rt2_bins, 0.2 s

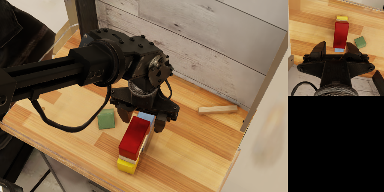R 258 -61 112, 2 0 -100, -20 98 0, 40. Camera 17 -193 645, 44 24 -86, 48 -88 0

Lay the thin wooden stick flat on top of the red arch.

0 134 124 126 128 129 155 56
